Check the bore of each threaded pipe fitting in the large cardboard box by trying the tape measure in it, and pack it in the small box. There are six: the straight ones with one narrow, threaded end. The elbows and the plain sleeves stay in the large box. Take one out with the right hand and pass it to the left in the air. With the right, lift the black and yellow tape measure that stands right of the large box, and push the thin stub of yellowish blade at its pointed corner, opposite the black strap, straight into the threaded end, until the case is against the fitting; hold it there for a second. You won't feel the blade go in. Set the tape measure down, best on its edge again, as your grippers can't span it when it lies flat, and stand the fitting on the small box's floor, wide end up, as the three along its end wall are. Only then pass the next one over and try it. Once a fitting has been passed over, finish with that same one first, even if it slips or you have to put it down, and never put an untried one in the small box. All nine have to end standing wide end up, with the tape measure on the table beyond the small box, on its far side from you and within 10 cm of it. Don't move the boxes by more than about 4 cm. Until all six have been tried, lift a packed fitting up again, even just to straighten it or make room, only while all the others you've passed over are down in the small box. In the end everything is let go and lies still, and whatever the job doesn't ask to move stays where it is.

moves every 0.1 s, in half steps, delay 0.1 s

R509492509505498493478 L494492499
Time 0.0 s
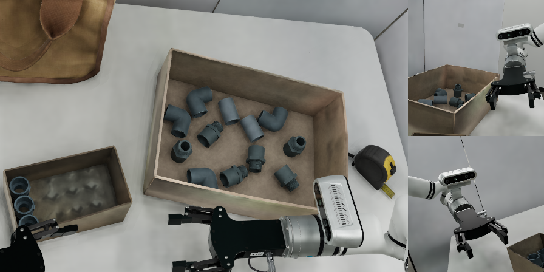C561 R542683294401514492496526597062e615639261 L513684288592528528530496405062e469637231

R518484519510498483478 L490484499
R532480531521494466485 L484472498492498499500
R543484540527490453500 L482464500484496498500
R550492551531488448500 L498472502461492493477
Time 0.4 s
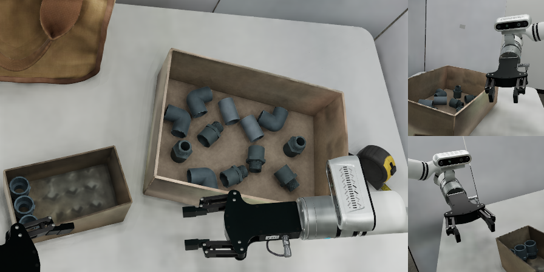C561 R546681298404528491497519598040e615641257 L512680288592528527530493405062e469637231

R553506554532484444500e539476538 L516484504437486487477
R555508556530482441500e541466556 L533492509423484486485e506502501
R562506565530482441500 L541494512417482485500e503500504
R560506563528478441500 L535496513415478487500
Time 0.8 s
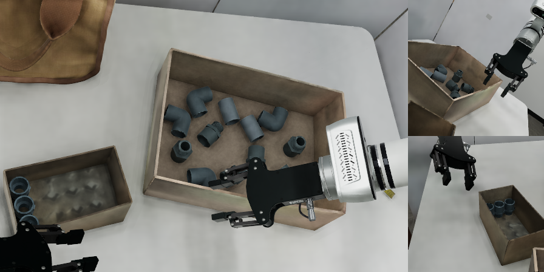C561 R557681310427568492489499599040e620635266 L515676289592532522537444426040e470637231

R558506560524474439500 L537496513415480489500
R558502562522474440500 L541496512418482491500
R558500562518474440500 L539496511422482492500
R554500560514474441500 L529496506444486494500e497496510
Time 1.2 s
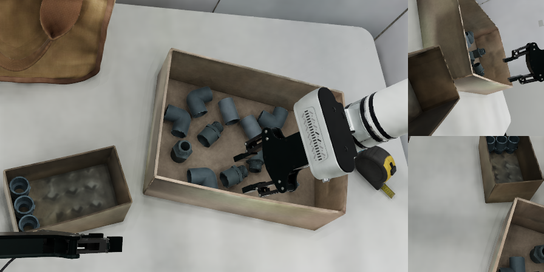C561 R569683321463593495469493595040e619625280 L522676291592537515539410482040e472637234

R551498559513472445500 L522498505464492497500e490496501
R537496543509480461500 L503498504484494498500
R522496531507488475500
R512498516504494486500
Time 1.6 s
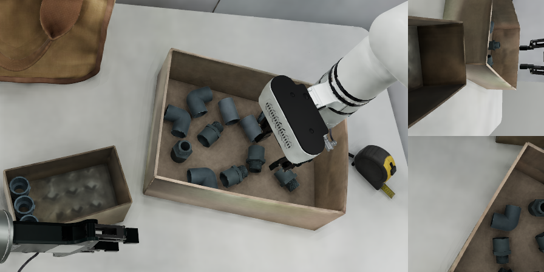C561 R578684330496600499453499588040e611614290 L526675292592537512537407505040e472637236

R503498506
hold
hold
hold
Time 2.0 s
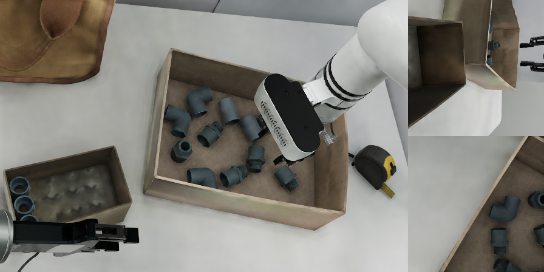C561 R579683332500600500451500587040e609613291 L526675292592537512537407505040e472637236

R498516500
R498530500
R496562497
R496586497
R497596494
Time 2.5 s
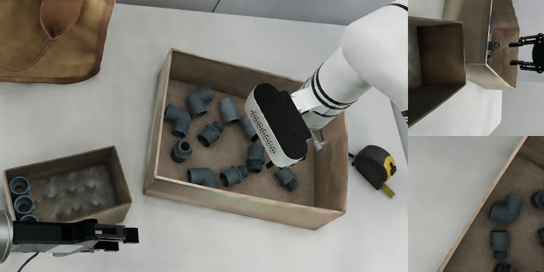C561 R579689333500600500451500587040e608614290 L525675292592537512537407505040e472637236

R497592496
R497574496
R496558497
R496534499
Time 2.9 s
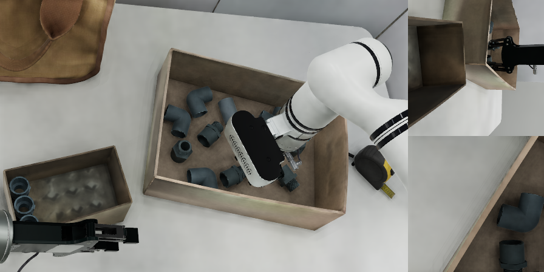C561 R579709332500600500451500587040e604619287 L525675292592537512537407505040e472637235

R496518499
R498506502502498502460
R500502500502500500460
R502502500500500500473
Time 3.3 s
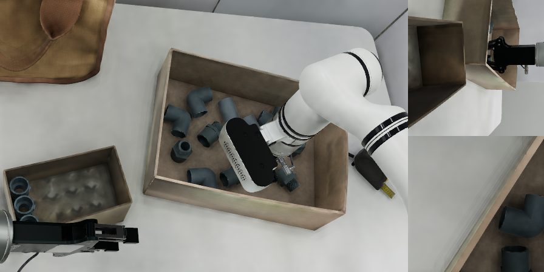C561 R578712332500600500451500587023e603619286 L525675292592537512537407505040e472637235

R502502498498500500482
R500500498500500500482
R500500498500502500482
R502484498
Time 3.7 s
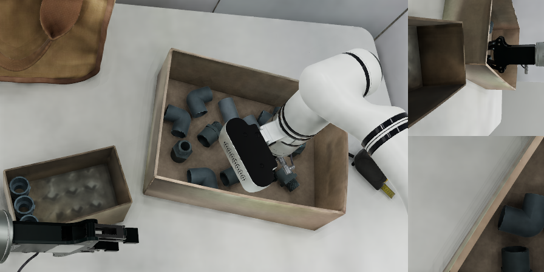C561 R578712332500600501451499587019e603619286 L525675292592537512537407505040e472637235

R500464498
R499424504500502502490
R504398503499504504490
R500388500501510510490
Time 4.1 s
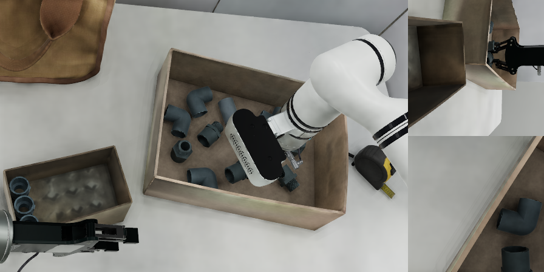C561 R578702331499600500452500587019e606619287 L525675292592537512537407505040e472637235

R495390491498514514490
R472418466496518516490
R447444446496518518490
R426472419493518519490
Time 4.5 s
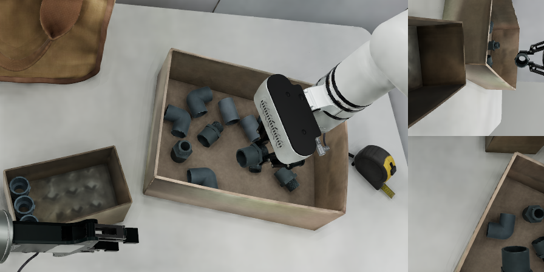C561 R573683327489599499462496592019e611617288 L525675292592537512537407505040e472637235

R415486410493518521490
R410500405491518521490e493544463
R410508407491518521490e497540461
R413514412491516521490
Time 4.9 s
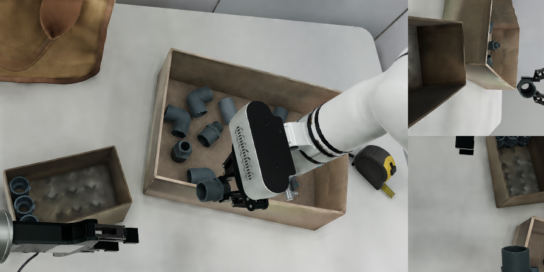C561 R558680312477597497475497597019e609625282 L525675292592537512537407505040e472637235

R416516416491516519490
R436512437494512513490
R456508456497506510490e510512485
R480504481499504506490e520498503
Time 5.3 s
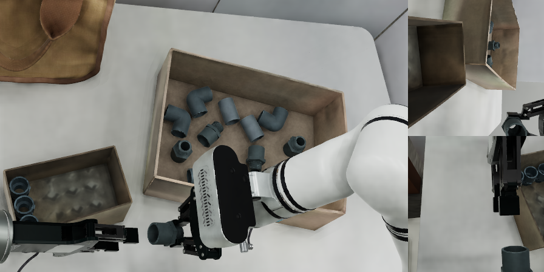C561 R542683295464593495486500599019e606633272 L525675292592537512537407505040e472637235

hold
R501498504
hold
hold
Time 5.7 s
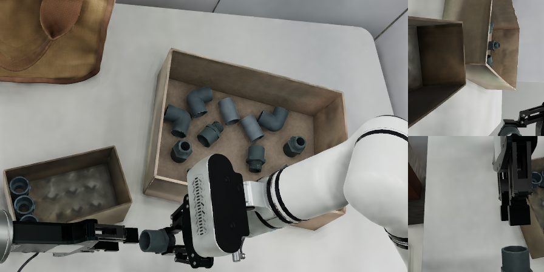C561 R540683294463593495487500599019e608633272 L525675292592537512537407505040e472637235

hold
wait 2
L508504501
L516506502500500502500
Re518486517 L530510504499500504500
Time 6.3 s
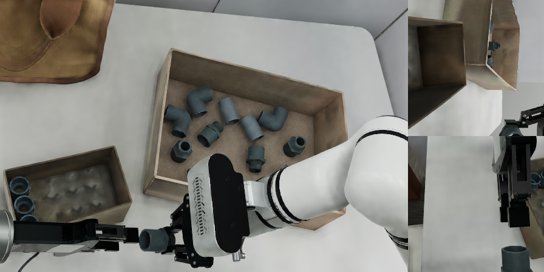C561 R540683294463593496488500599019e609633273 L526676292592538512537407505040e473637235

Re523484521 L540514503499498504500
R503500504 L540514503e508506485
L536514503e498502488
L517508506
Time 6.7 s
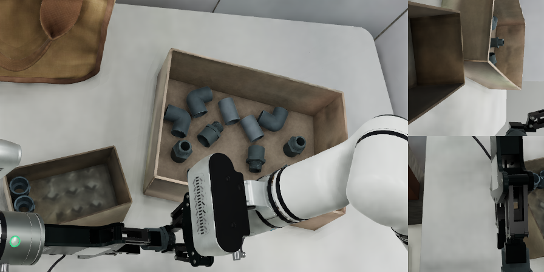C561 R540683294463593496487499599019e611631275 L534679292591540512539408505040e476638234

Re520482519 L510506503
Re520484519 L508502503500500502461
R503498504 L506500501500500502461
L502500500500500500474e492498497
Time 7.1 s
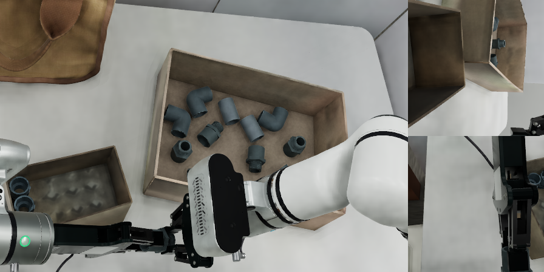C561 R540683294462593496488499599019e613630276 L535679293591540512540408505025e475638233

L502502500500500500477e492498499
L498500502500500500477
L500500500500500500477
R500500500500500500520
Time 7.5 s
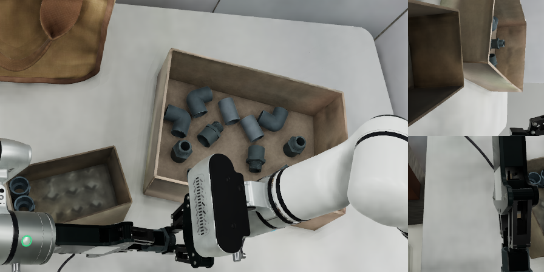C561 R540683294463593496488499599019e613630276 L536679293591540512540408505024e475638233

R500500500500500500519
R500500500500500500516
hold
hold
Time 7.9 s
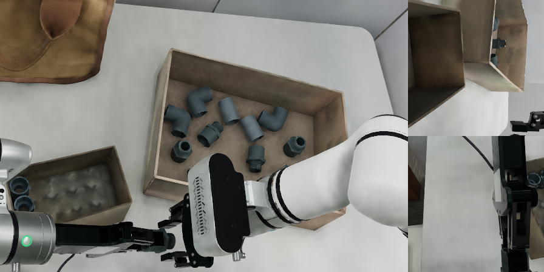C561 R540683294462593496488499599037e613629277 L536680293591540512540409505024e475638233

hold
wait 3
R514494502
R528488504 Le480496495
R560486516506486497500e549480511 Le475494495
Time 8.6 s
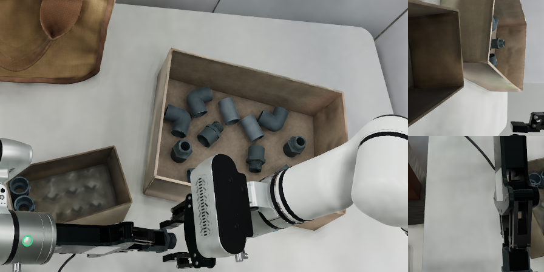C561 R541682294462593496487499599037e615629277 L536679293591540512540408505024e474638233

R583486527513472496500e567472511 L491500505
R609490545521454495515 L498502500
R620496553527440494515
R627500560531436492509
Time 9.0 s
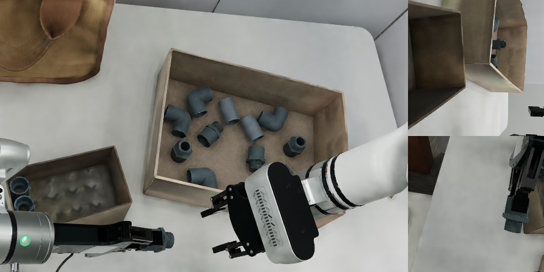C561 R558680299466594496458488590046e628623278 L535680293591540512540408505024e472638232

R629498560531434492500 Le476492497
R629498560530432490500 Le472492496
R629498560528432488500 L494500503
R627498558526432489500
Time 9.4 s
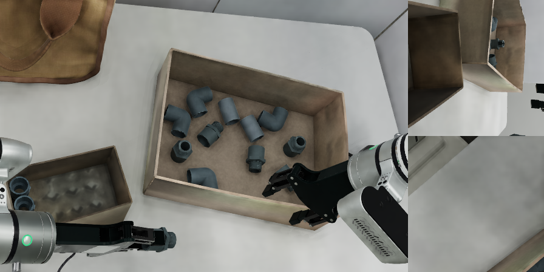C561 R583680310472596501417475550051e643614276 L536679293591540513540408505024e469637232

R629500558526430489500
R629502558524430487500e535470482
R625502557524432487500e526474487 Le480492497
R624504553522430485500 Le478492497
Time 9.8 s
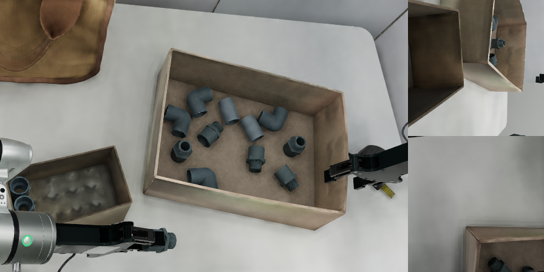C561 R608680322478597505403479493051e652607273 L536679293591540512540408505024e469637232

R626504555520430485500 L496500503
R620502553518432484500
R612502549518434486500
R580500537513454490500
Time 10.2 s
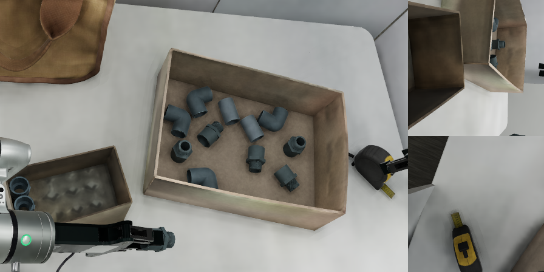C561 R633682332484598509419492442051e655601272 L536680293591540512540408505024e467636231

R556498532509470491500
R500500500500500500500
R500500500500500500500
R508504499500488500500
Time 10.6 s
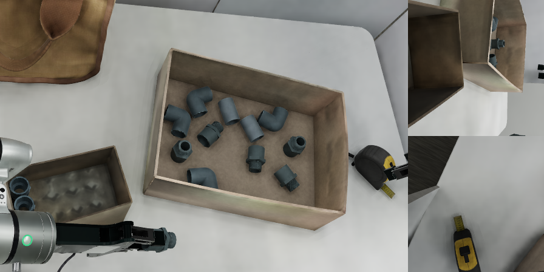C561 R633682330483598507422491438051e655601272 L536679293591540512540408505024e466636231

R495500493
R495500495
R503502496
R501502496
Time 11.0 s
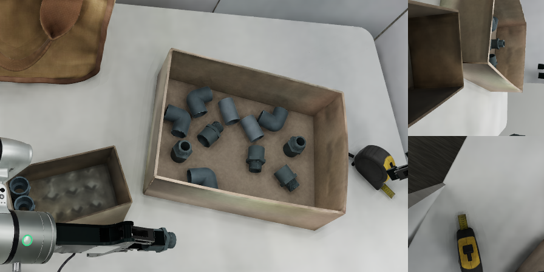C561 R633682330483598506424491436051e655600273 L536679293591540512540408505024e466636231

hold
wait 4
R496502499499498494507
R492504499497496490507
R486510502497490477500
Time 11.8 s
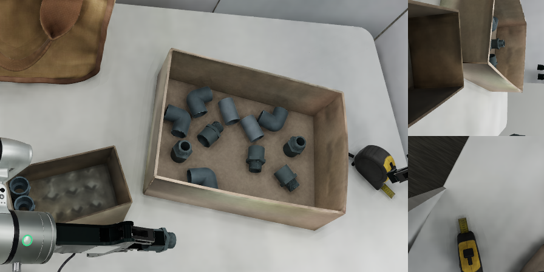C561 R633682329486599505423492436055e654601274 L536679293591540512540408505024e466636231

R485516504496488469500
R491526523496486469500
R505536537496488469500
R511546542497492475500
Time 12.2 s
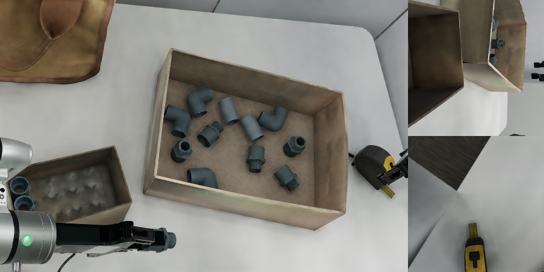C561 R633687331507600501428506431058e647601281 L536679293591540512540408505024e466636231

R509552542498492482500
R513560526498494488500
R506564515499496494500
R505558505
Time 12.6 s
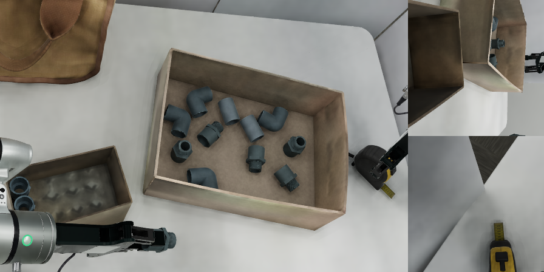C561 R637698338519598500432513428058e635605288 L536679293591540512540408505024e466636231

R502548502
R499530504
R500518502
R499508504502500500460
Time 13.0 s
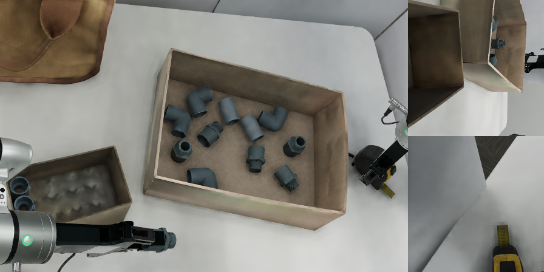C561 R638706338519598499432513428058e630608288 L536679293591540512540408505024e466636231

R500502502500500500460
R500500500500500500460
R498500502500500500468
R500500502500500500468
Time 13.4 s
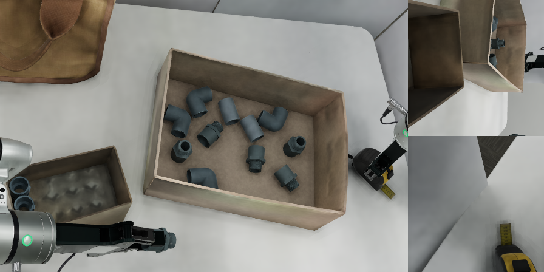C561 R638707338520598500432513428033e629608289 L536679293591540512540408505024e466636231

R498500502500500500468
hold
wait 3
R499488494502502502490
R498474488
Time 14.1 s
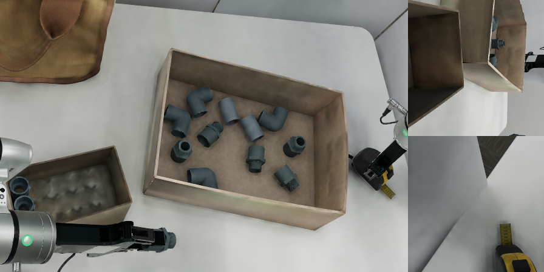C561 R637707338519598500432513428033e630608288 L536679293591540512540408505024e466636231

R506462452501516504490
R506458424501530508490
R511468388501540510490
R511476374503546510490
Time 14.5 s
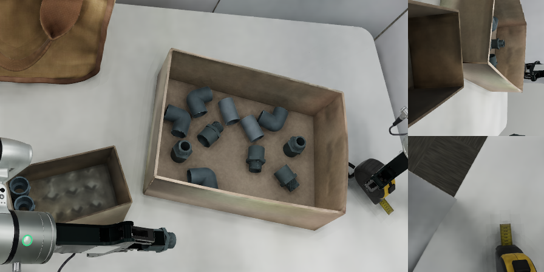C561 R634700327513599500421510439033e643608280 L536679293591540512540408505024e466636231

R500484377500550514490
R494486392500554516490
R474486426500564518490
R463488449495572520490
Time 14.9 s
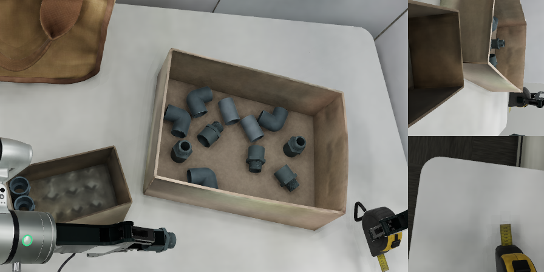C561 R631697305501600498403500474033e657610262 L536679293591540512540408505024e466636231

R448488469493574523490
R441490470489574525490e491538464
R437490475487574522490e484540470
R433492473483572524490
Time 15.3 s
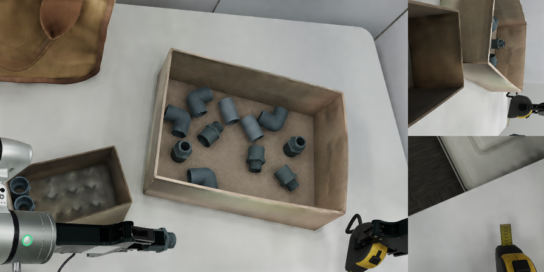C561 R620694299483599497406485530033e657615255 L536679293591540512540408505024e466636231

R418488483483566522490
R405488489481562520490
R381484500481554520490
R370482505479552519490
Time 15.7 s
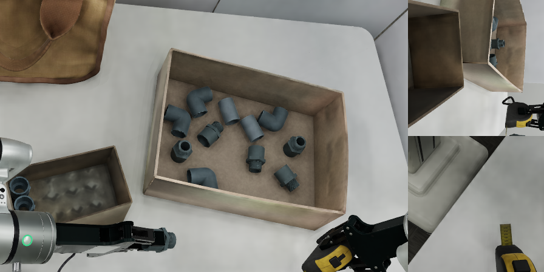C561 R602692295467594496435481573033e652623253 L536679293591540512540408505024e466636231

R363482510479548517490
R366484506478548517490
R370478503478542517490
R377472500480538515490
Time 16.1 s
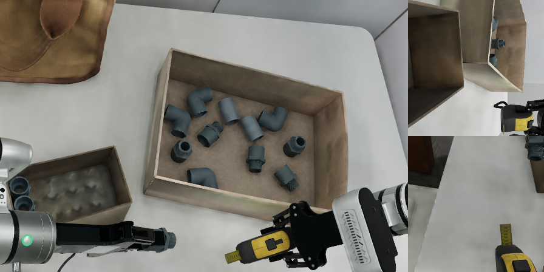C561 R576689297455589496470489595033e640631258 L536679293591540512540408505024e466636231

R411474498487526510490e442524512
R442478494493512507490e458516509
R476488499496506503490
R492494503
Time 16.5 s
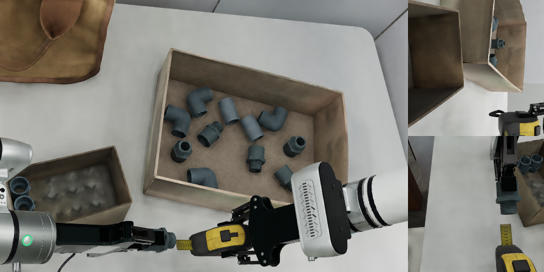C561 R560684296448585495486497599033e630635260 L536679293591540512540408505024e466636231

R501498504
hold
hold
hold
hold
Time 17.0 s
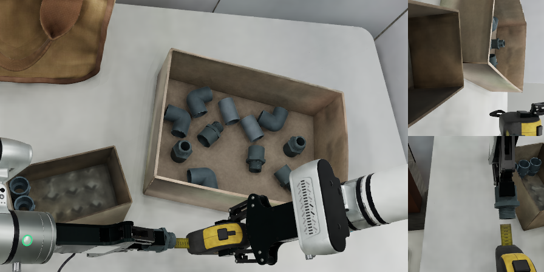C561 R560684296448585495487497599033e630635261 L536679293591540512540408505024e466636231

hold
R498496500502502500490
R494492501504502501490
R492492499504502503490
R490494499
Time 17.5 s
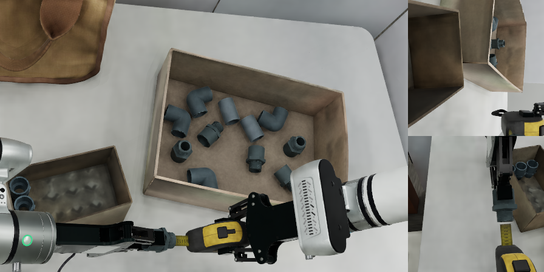C561 R559683297447585497488496599033e630635261 L536679293591540512540408505024e466636231

R488496498
R488494498
R486494496
R486496496
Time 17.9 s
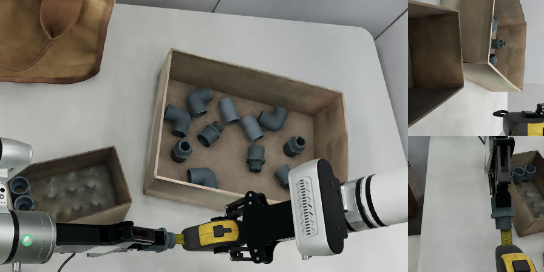C561 R557682297446584498489495599033e629635261 L536679293591540512540408505024e466636231

R486496496
R488496496
R486496496
R486496496
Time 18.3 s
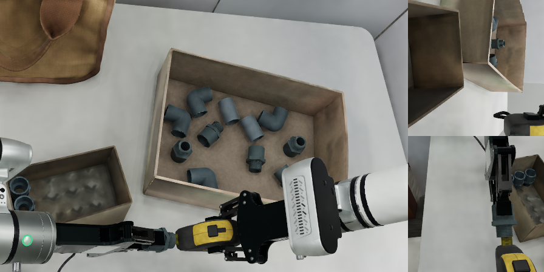C561 R555681296446584498489495599033e627635262 L536679293591540512540408505024e466636231

R488496496
R490496497
R490498497
R490498497e505494509
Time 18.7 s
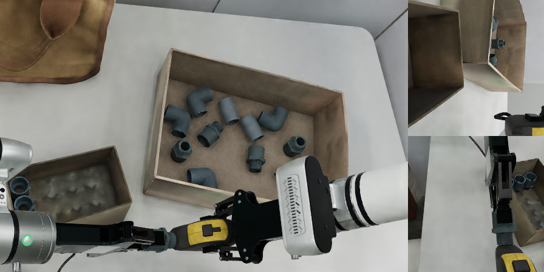C561 R553680296446584498489495599033e626635263 L536679293591540512540408505024e466636231

R491498495e507494509
R490494499
R488494498
R500500500500500500490
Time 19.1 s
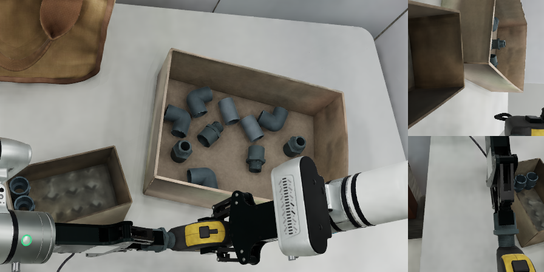C561 R552680296447585498489496599032e627635264 L536680293591540512540408505024e466636231

hold
hold
hold
hold
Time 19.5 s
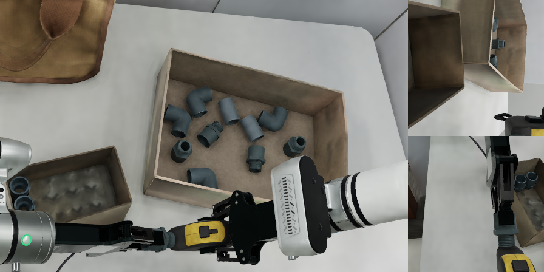C561 R552680296447585498489496599032e627634264 L536680293591540512540408505024e466636231

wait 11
R504500501
R508502501
R526514503498498498490
R544526506497498496490
R557554508499500480490 L495500509485492508490
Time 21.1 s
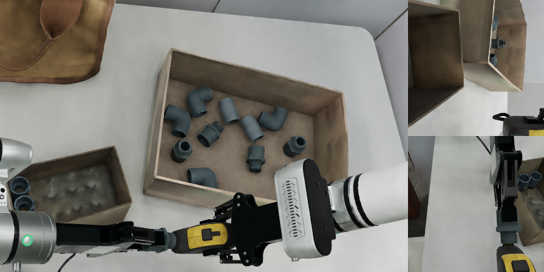C561 R555681295447585496487496599032e628634264 L536680293591540512540408505024e466635232

R558574504501502466490 L490500517470484516490e475488505
R549584498504502454490 L480502530453470532490e463478517
R541588497507502450490 L468504542438460542490
R522568499505500464490 L467500550437450548490
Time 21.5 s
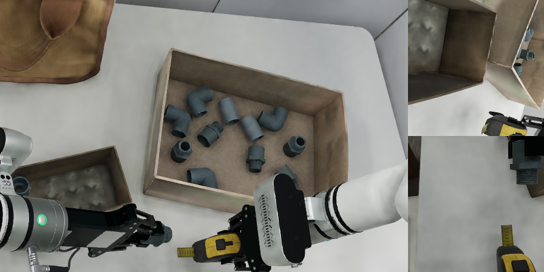C561 R565697295470595498487499599032e627634264 L534680296582556512548422541024e463633235

R514550502503500478490 L467498550439446550490
R506530503503500490490 L469500548445438551490
R504518503 L469502552451436552490
R506508503 L473504549459432551490
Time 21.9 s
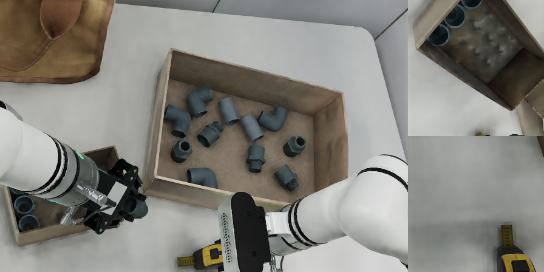C561 R567706295483599500486498599032e622635266 L528681305552585508536469588024e464624252

R508504501e511492508 L475506549465428552490
R506502501e513490512 L482504546475430549490
R507500505 L482502544481430550490
R507500505 L490500531487450537490
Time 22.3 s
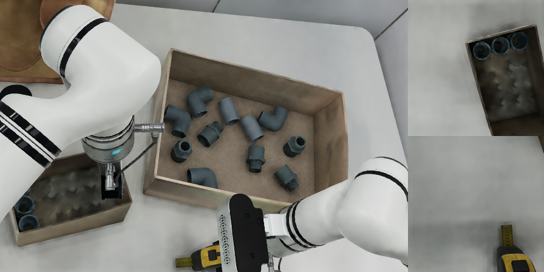C561 R567706295483599500487498599032e623634266 L521683314515599503486499599024e478614270

R508502503 L497496522495470524490
R506502501 L496498512498486512490
R504500501 L501498506
hold
